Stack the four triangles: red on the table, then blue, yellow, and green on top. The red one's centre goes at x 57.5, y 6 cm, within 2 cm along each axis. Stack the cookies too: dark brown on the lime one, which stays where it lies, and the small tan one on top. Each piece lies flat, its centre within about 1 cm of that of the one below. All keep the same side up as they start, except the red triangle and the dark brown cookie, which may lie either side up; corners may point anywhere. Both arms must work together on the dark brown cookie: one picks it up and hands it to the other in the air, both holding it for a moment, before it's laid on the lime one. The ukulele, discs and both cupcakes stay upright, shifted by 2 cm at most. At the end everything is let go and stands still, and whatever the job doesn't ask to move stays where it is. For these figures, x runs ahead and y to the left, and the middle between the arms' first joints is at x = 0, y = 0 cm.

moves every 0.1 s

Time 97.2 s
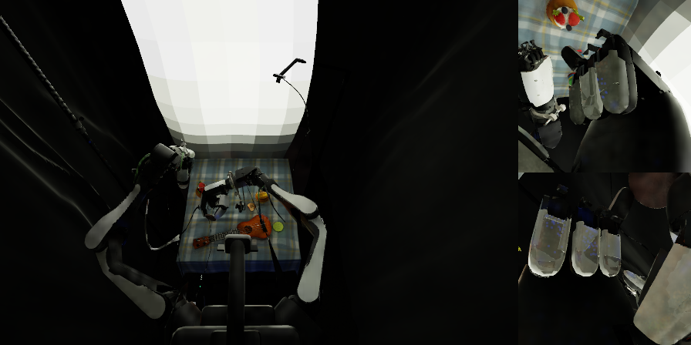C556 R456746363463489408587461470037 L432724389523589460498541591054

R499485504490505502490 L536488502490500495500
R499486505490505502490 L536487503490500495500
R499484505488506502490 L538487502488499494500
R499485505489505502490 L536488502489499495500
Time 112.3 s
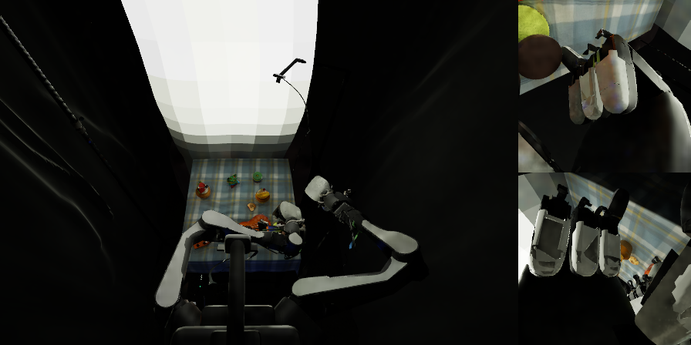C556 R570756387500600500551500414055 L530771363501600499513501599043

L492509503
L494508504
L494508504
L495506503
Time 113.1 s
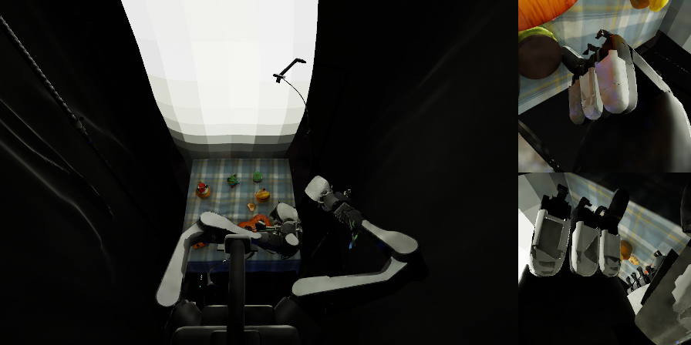C556 R570756387500600500551500414055 L527776364501600499513501599043

L498503501500500501521
L499502501500500501521
L499501502500500500514
L499501502500500500509
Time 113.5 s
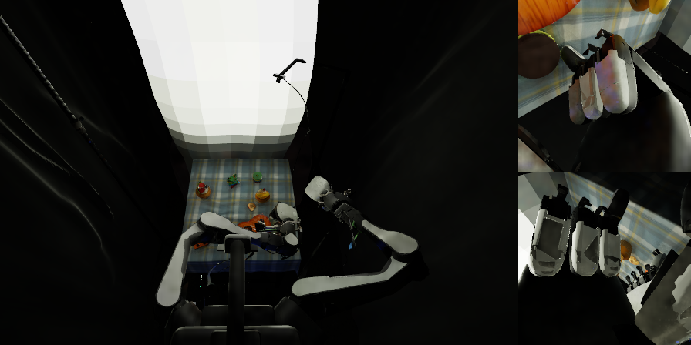C556 R570756387500600500551500414055 L527777365500600499513501599051

L499501501500500500507
L499501500500500500506
L499501500500500500505
hold
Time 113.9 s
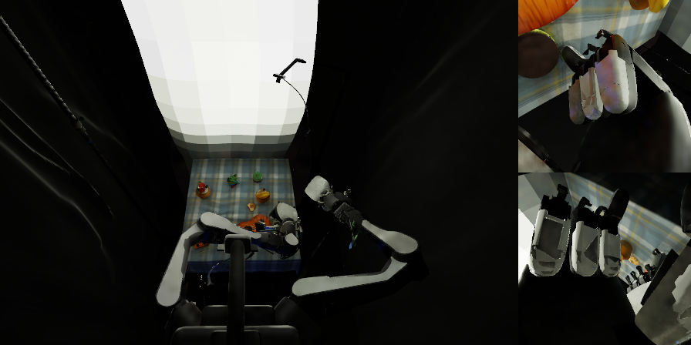C556 R570756387500600500551500414055 L527777365500600500513500599054

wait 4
R498499501502497498500 L500491499
R497498501504494496500 L500481499
R494498501507491495500 L495470500
R491497501509489494500 L491461504
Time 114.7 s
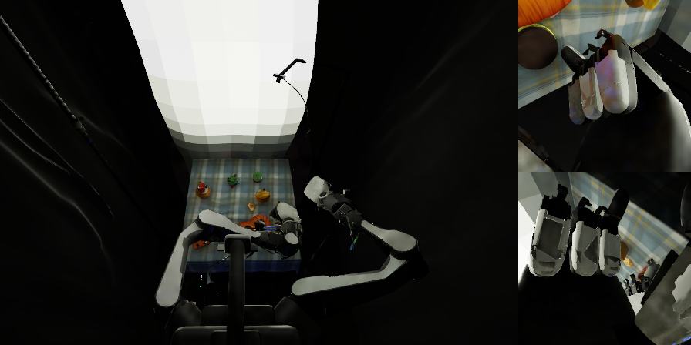C556 R570755388507599509559503419055 L526772363500600498514502599054

R490498500509489495500 L478466506501500499500
R491498500508490495500 L468474506500501499500
R493498500507491495500 L460480506
R494499500504495497500 L470487505
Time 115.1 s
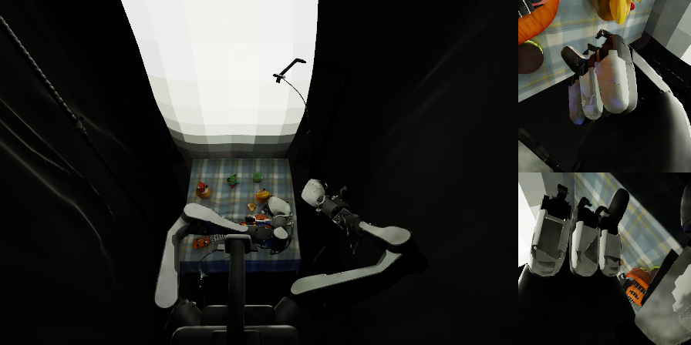C556 R568753389513597521569506428055 L516763364501600497516503599054

R494499500504495497500 L469490505501500501500
R493498501506493496500 L465491505
R492498500508491495500 L460491503500502500500
R494500499505494498500 L469493506
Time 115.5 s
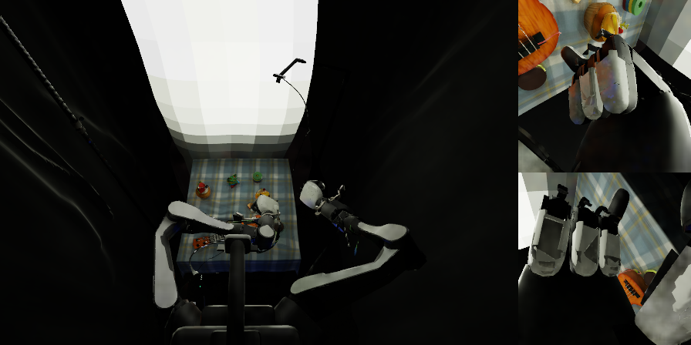C556 R566752390518594531575507435055 L505761365500600497517503598054

R494501499504495498496 L468494506501500500500
R494499501506494496500 L464494504501501500500
R492498501508492495500 L459494502501502500500
R493500499505494497500 L466495504
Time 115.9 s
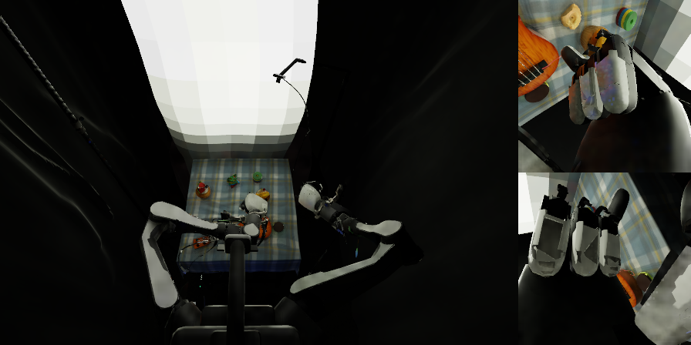C556 R565751391520589540581508442055 L493759365501600498520502598054

R493501498504495497500 L466496504501500501500
R494499500506493496500 L463495504
R492499500508492496500 L460495502501502500500
R494500500505495497500 L467496504
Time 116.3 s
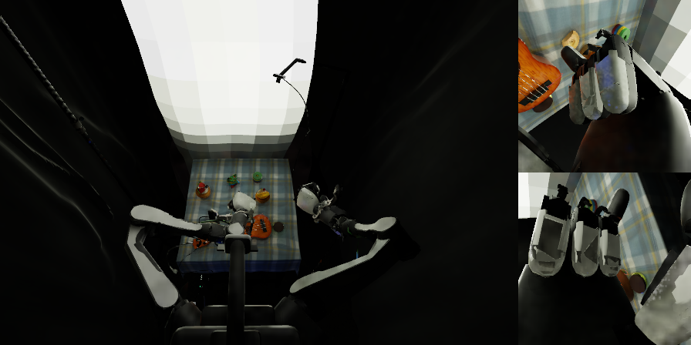C556 R562751390521584550586508450055 L482758366501600498522501598054

R495500500505495497500 L466496503
R495499500507493496500 L463496503500500500500
R494499500508492495500 L459495502500501500500
R495500500505495497500 L465495504
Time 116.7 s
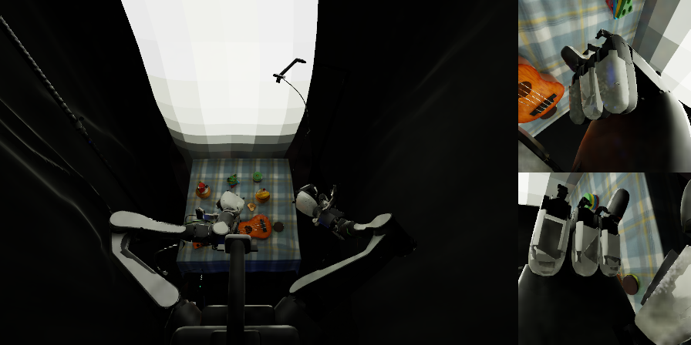C556 R561750391522578559590506458055 L470758367501600498523502597054

R495500500506495497500 L465495504502499501500
R495499500508493495500 L463495503
R494500500508492495500 L461496501500501501500
R492499500510491494500 L458496503
